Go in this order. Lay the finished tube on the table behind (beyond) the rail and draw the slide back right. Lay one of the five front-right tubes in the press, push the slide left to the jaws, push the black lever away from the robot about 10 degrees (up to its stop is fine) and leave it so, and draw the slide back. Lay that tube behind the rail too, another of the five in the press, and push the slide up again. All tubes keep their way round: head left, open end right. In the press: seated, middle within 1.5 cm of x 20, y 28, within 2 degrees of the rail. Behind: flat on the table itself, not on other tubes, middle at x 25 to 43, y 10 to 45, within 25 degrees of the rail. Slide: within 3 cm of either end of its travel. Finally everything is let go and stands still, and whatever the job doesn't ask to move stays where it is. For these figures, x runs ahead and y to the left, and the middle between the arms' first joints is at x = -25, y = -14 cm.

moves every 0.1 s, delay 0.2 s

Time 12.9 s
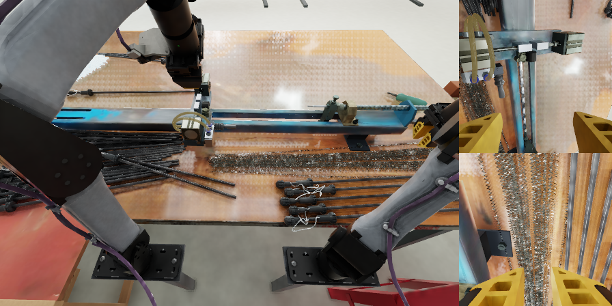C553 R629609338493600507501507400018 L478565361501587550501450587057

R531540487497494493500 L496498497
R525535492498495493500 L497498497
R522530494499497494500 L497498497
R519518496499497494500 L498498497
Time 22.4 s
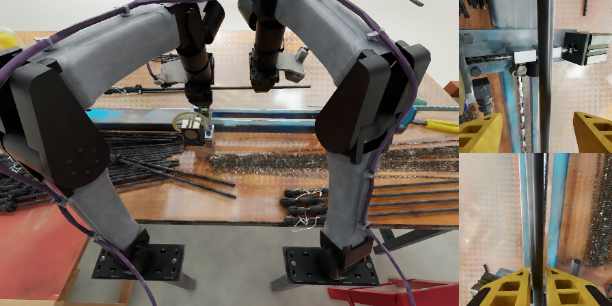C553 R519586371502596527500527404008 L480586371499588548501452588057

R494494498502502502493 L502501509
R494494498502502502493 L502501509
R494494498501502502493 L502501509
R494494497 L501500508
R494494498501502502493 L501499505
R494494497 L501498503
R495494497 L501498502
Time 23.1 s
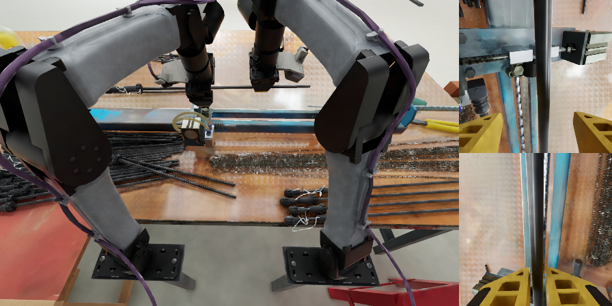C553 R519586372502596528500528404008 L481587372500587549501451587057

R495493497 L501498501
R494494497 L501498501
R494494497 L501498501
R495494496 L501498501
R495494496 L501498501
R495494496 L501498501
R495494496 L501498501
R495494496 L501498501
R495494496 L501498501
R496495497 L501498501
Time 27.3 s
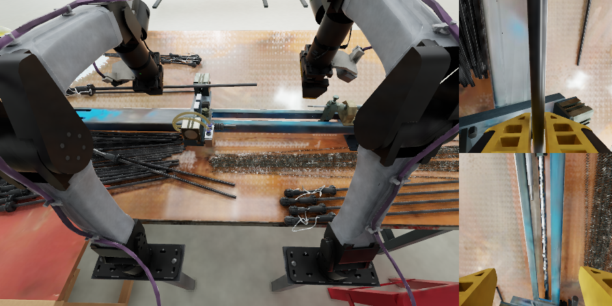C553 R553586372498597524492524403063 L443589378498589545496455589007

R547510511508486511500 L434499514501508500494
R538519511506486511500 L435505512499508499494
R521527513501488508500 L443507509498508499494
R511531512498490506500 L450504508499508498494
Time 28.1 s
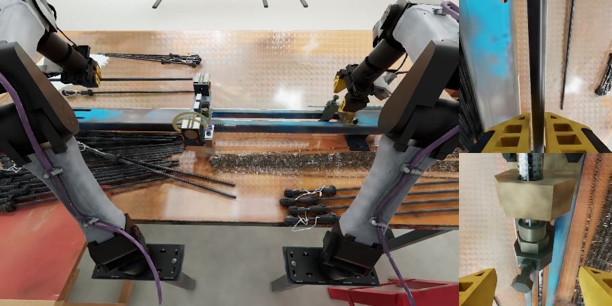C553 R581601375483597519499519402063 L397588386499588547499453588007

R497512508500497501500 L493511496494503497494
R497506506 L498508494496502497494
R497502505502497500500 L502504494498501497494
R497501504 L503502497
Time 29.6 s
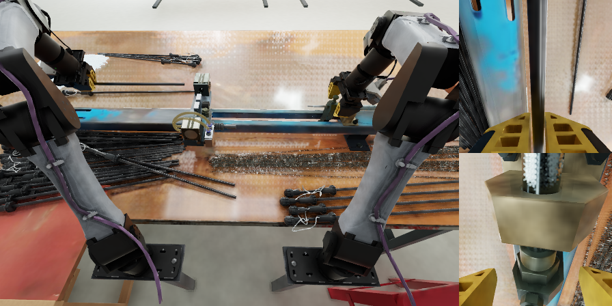C553 R580607377482597516502517401063 L392592386501591541502459591007

L501501498
R499502500 L501501498
R499502500 L501501498
R498502500 L501501498
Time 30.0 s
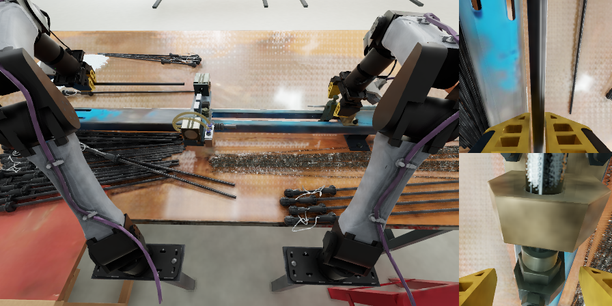C553 R580607377482597517502517402063 L392592386502591541502459591007

R499502500 L501501498
R499502500 L501501498
R499502500 L501501498
R499502500 L501501498
R499502500 L501501498
R499501500
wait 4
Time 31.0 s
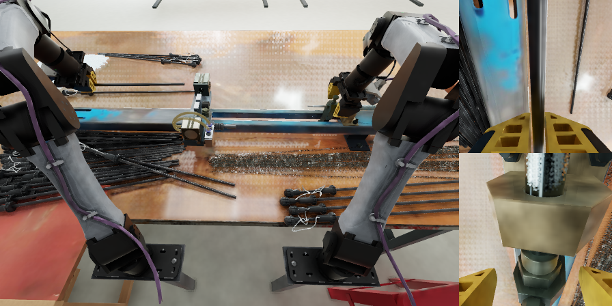C553 R580608377482597516502517401063 L393593386503591541501459591007

L500501500499500501494
L500504500498500501494
L501506500
L500509500497500502494
L500511500496500502494
L499509501497500503494
L499510502496500503494
L499513501495500503494
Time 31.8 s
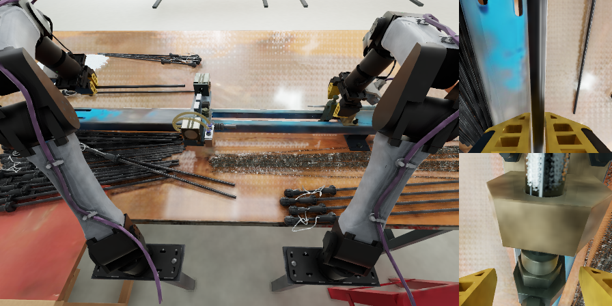C553 R580608377482597516502517401063 L393594385504592539501461592007

L499513502495500503494
L500516502494500503494
L500519503494500503494
L501520503494500503494
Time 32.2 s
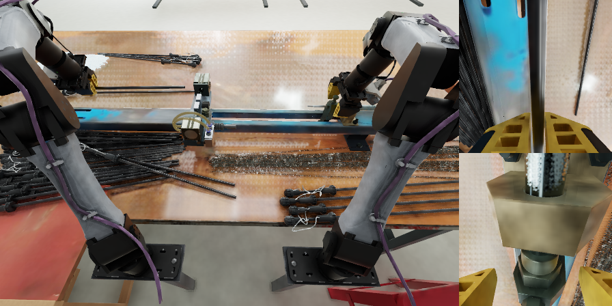C553 R580608377482597516502517401064 L393595384503593538501462593007

L502523503493500502494
L502524504493500502494
L502522505493500502494
L502523504493500502494
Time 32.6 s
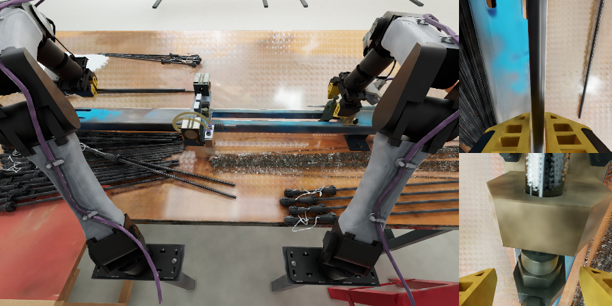C553 R580608377482597516502517401064 L392596384502593536501464593007

L502523504493500503494
L502521503493500503494
L502522503493500503494
L502524503493500502494
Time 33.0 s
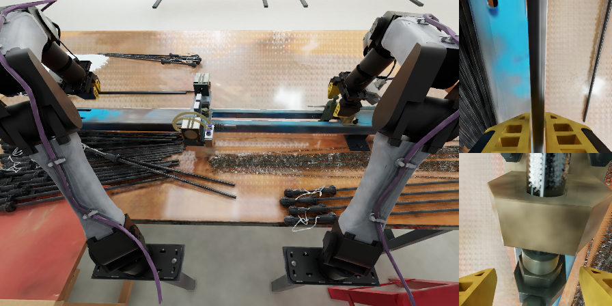C553 R580608378482597516502517401064 L393599384501594533502467594007

L502523503493499502494
L503523503493499502494
L504523503493499502494
L504523503493499502494
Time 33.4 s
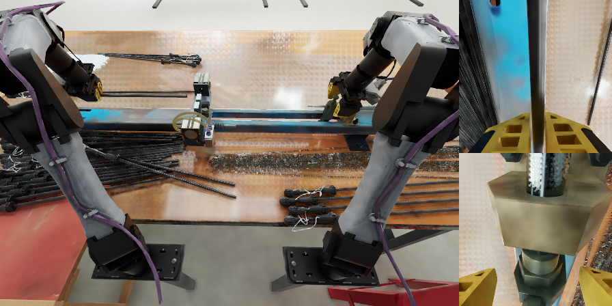C553 R580608378482597516502517401064 L393602384501595530502470595007

L505523502494499502494
L506523502495499502494
L506520503496499502494
L505514507499498503494
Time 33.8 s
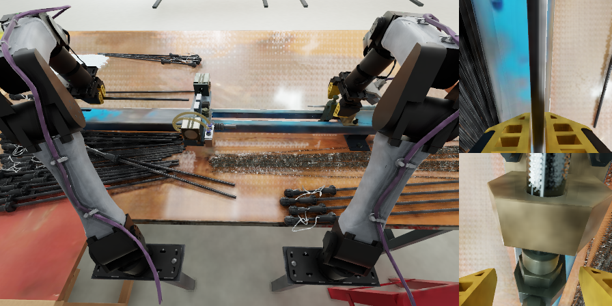C553 R580608378482597516502517401064 L394605383501596526503474596007

L505509509501498504494
L504508508501498504494
L504506506501497504494
L503504506501497503494
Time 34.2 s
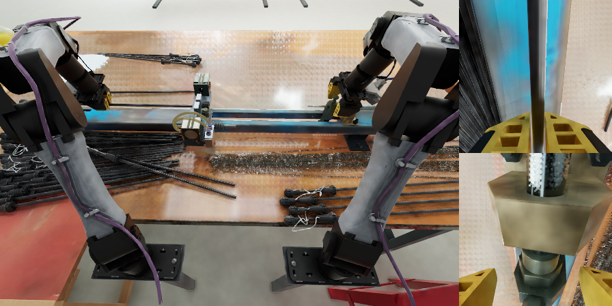C553 R580608378482597516502517401064 L396610383502597523504477597007

L504503505501497502494
L505504504501497501494
L505506504
L506506503
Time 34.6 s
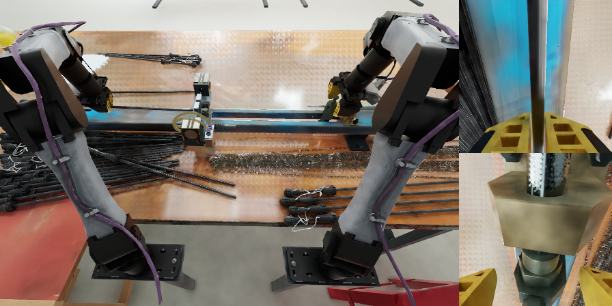C553 R580608378482597516502517401064 L396612383499597523505477597007

L505509503
L505512503
L500500500500500500494
hold
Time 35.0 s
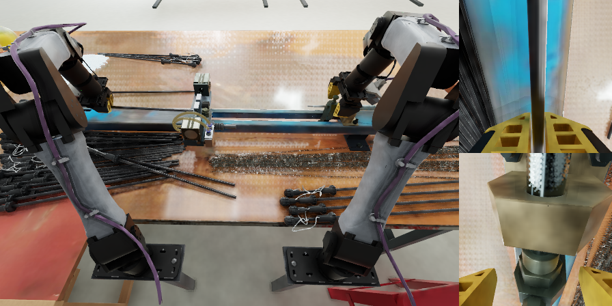C553 R580608378482597516502517401064 L396613383499597525505475597007

hold
L502500502
R500500500500500500460 L501500502500500500530
R500500499500500500460 L501500502500500500530
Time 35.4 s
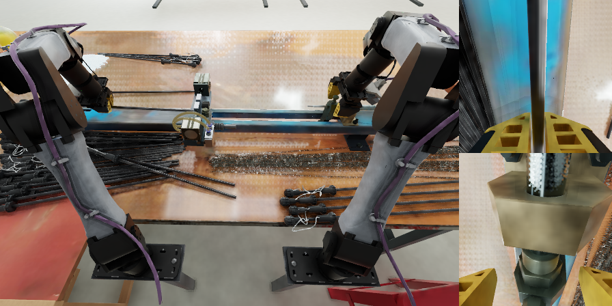C553 R580608378482597516502517401064 L396613383498597525505475597007

R500500500500500500460 L501500502500500500521
R500500499500500500463 L501500502
R500500499500500500463 L501500502
R500500499500500500463
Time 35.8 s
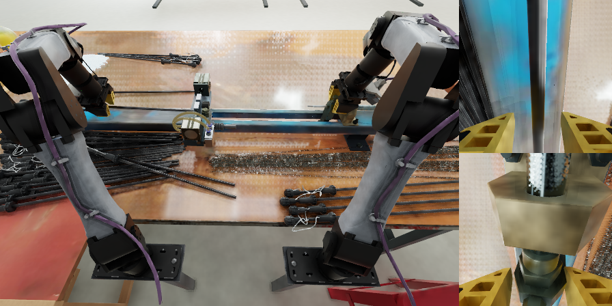C553 R580608378482597516502517401038 L396613383498597525505475597036

R486500499
R473500500
R449500500
R428501501
R415500501
R412500502
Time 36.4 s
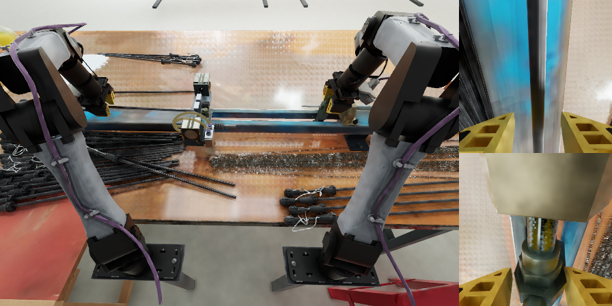C553 R573608378483597515501516401038 L396613383498597525505475597036

R415500502
R418500502 L500502500
R419500502 L500503500
R418500502 L500503500
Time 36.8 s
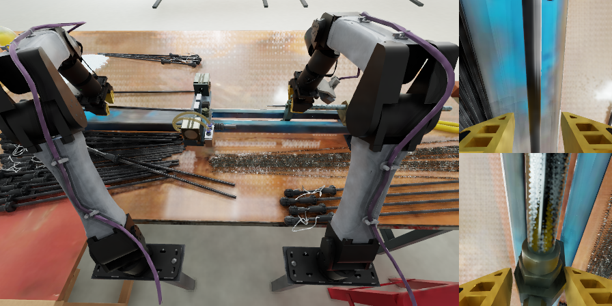C553 R545608379482597514502515401037 L396612384498597526505474597036

R417500502 L500503500
R417500502 L500503500
R428500502 L500504500
R439500502 L500504500
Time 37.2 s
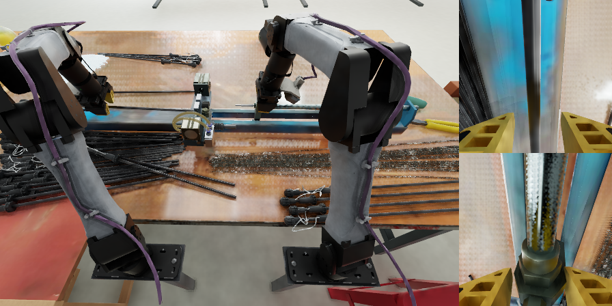C553 R519608379483597515501516401037 L396612384498597526505474596036

R455500501 L500504500
R466500501 L500504500
R474500501 L500504500
R476500500 L500504500
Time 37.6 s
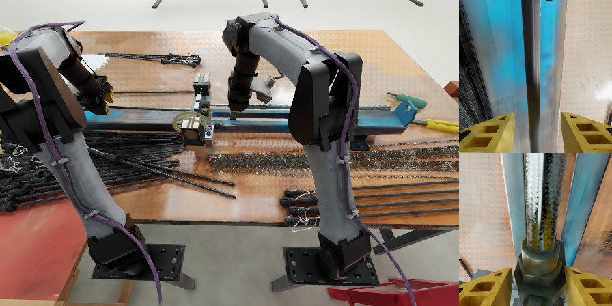C553 R501608380483597515501516401037 L396611384498597526505474596036

R483500500501499500514 L500504500
R486500500501498501512 L500504500
R486500501502498501511 L500503500
R492502500
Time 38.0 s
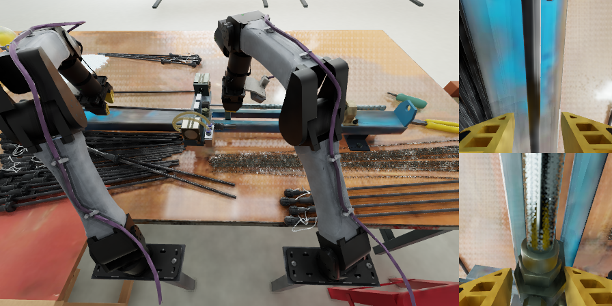C553 R496608380484598515500515401043 L396612384498597526505474597036

R500504502
R502504502
R509490502503501501500
R517476503506501501500
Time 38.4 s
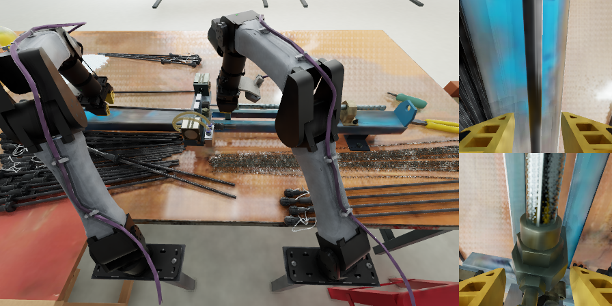C553 R493607380483597516503517402048 L396612384498597525505475597036

R528459495510498501500
R538439487515496501500
R533442475516485497500
R521455467515476492500
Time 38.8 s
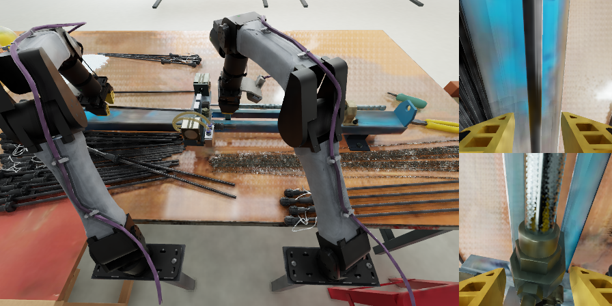C553 R496606379482597518505519402048 L396612384498597525505475597036

R509481462513469487460
R502501459510465483460
R500508458509464482471
R501502462511464483492
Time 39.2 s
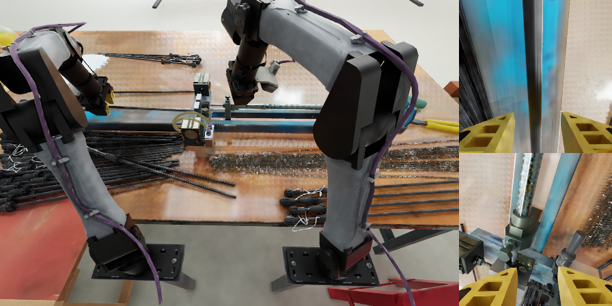C553 R501594368482595524527528408019 L396612384498597525505475597036

R503499470513466485500
R505499477513468486500
R505513485511479490500
R505527491509489493500
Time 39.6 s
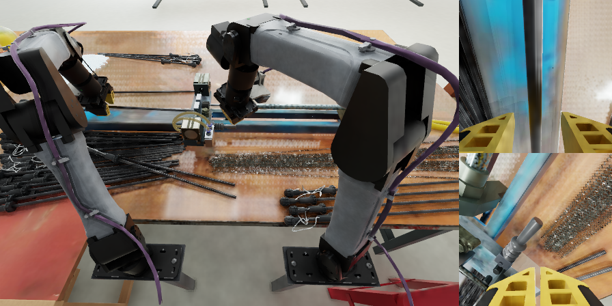C553 R499600353488597521563524426000 L396612384498597525505475597036

R505536498508496496500
R503537505508499498500
R502524514509500500500
R501515520509500501500
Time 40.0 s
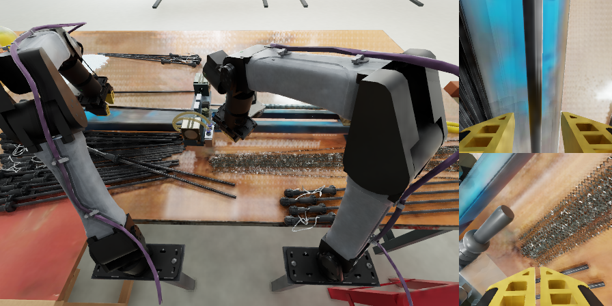C553 R499612347492597521575520436000 L396612384498597525505475597036

R501507524508501500500
R505508524505501499500
R508508525503501497500
R509502528503502498500
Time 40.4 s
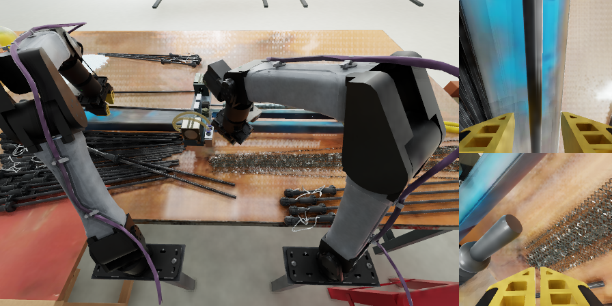C553 R497616351489596526575525439000 L396612384498597525505475597036

R506496529504501499500
R506495527504501499500
R506497519503501499500
R506498517504502499500
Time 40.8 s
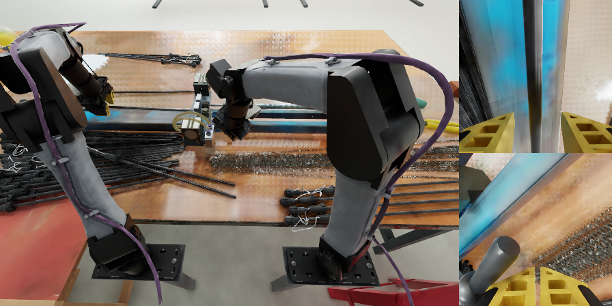C553 R498618357490596525575524439000 L396612384498597525505475597036

R506485511505503500500
R507472504505503500500
R510457504503512504500
R514445503501522507500
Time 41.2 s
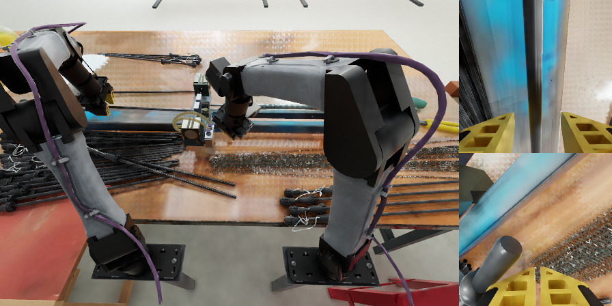C553 R498618357490596524576523440000 L396612384498597525505475597036

R517439505499530511500
R520439506496535514500
R520450512494538515540
R518460518492538516540
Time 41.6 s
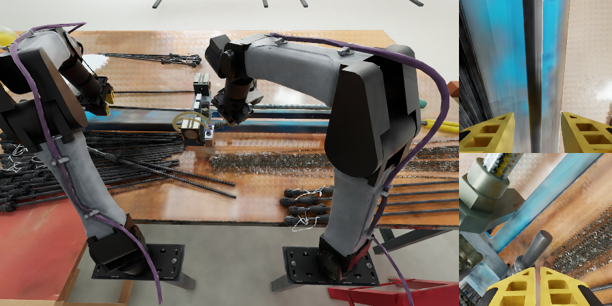C553 R497605362487595529564531429000 L396612384498597525505475597036

R515479524490537515540
R512499529487536514521
R509514523486531511513
R505518518486526509500
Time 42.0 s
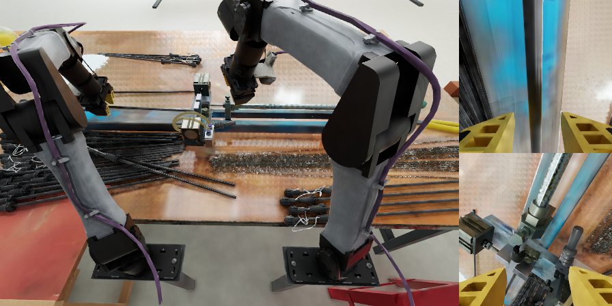C553 R500589372480592535530540413052 L396612384498597525505475597036

R500523508487518505500
R496526505487512502500
R495533501486508500500
R493537498486506499500
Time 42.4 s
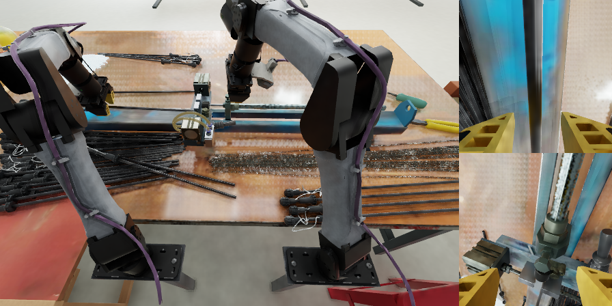C553 R500594380480593530508532406059 L396612384498597525505475597036

R495533495487505499500
R496527494489504499500
R498514493493503499500
R499507493495503499500
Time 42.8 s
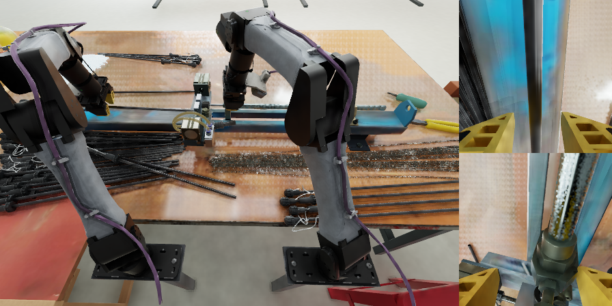C553 R497605383482596521505523403060 L396612384498597525505475597036

R501503493496503500500
R502502494496503500500
R502503494496503499500
R503503494496503499500
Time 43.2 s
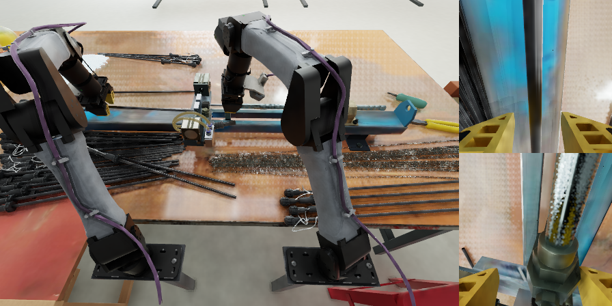C553 R496607382482596520504521402060 L396612384498597525505475597036

R503504494496503499500
R503505493495503499500
R503505493495503499500
R503505493495503499500
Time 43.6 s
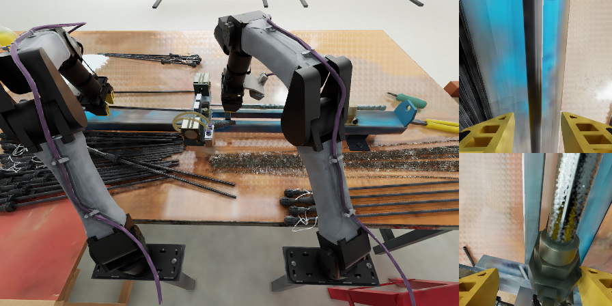C553 R496607383481596520504521402060 L396612384498597525505475597036

R503505493496503499500
R503505493496502499500
R503505494496502499500
R503505494496502499500
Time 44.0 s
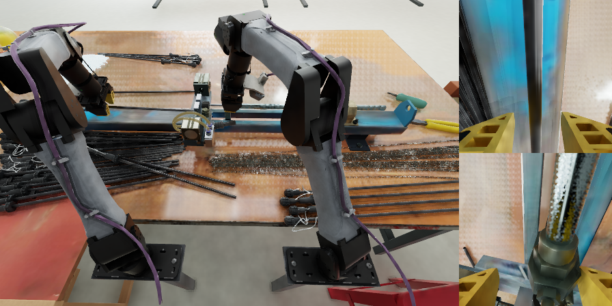C553 R496607383482596520504521402060 L396612384498597525505475597036

R503505494496502499500
R503505494496502499500
R503505494496502499500
R503505494496501499500
R503505495497501499500
R502505495497501499500
R502505495497501499500
R503505495497501499500
R503505495497501499500
R502505495497501499500
R502505495497501499500
R503505495497501499500
R502505495497501499500
R502505495497501499500
R503505495497501499500
R502505495497501499460
R503505495497501499460
R502504499499502499460
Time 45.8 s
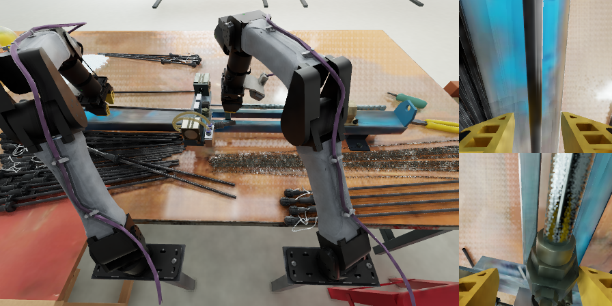C553 R496607381482597518503519402050 L396612384498597525505475597036

R502502502500502499463
R502503502500502499463
R502503502500501500463
R515502502
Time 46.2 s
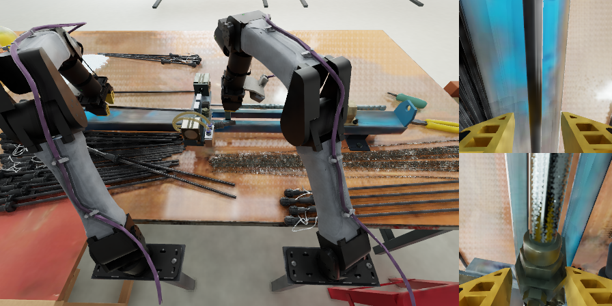C553 R496607380482597516503517401038 L396612384498597525505475597036

R528503502
R551503499
R571503499
R585502499
R591502498
R593502498502499497490
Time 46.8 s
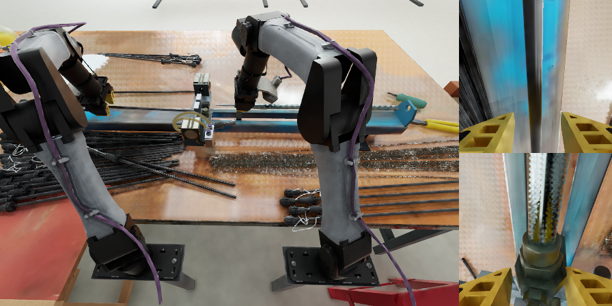C553 R509607380480597515501516401038 L396612384498597525505475597036

R593502497502498496490
R592502497502498496490
R592502497502498496490
R591502497503497496490
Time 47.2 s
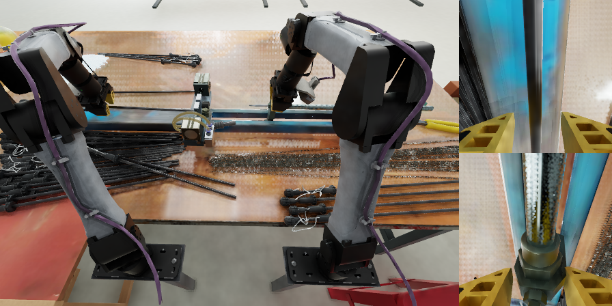C553 R536607379479597514500514401037 L396612384498597525505475597036

R590502497503497496490
R579502497503496496490
R567502498502495496490
R549502499502495496490
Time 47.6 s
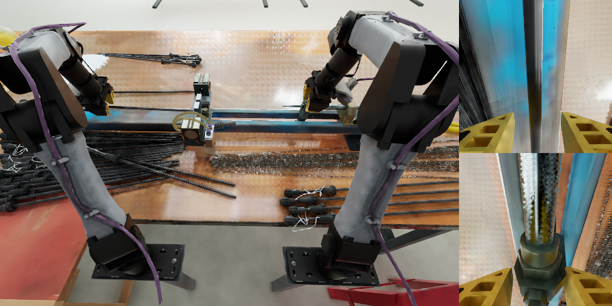C553 R562607378479597515498514401037 L396612384498597525505475597036

R538502499502495497490
R531502500502495497490
R529502500502495497490
R523502500502495497528 L500500500500500500465
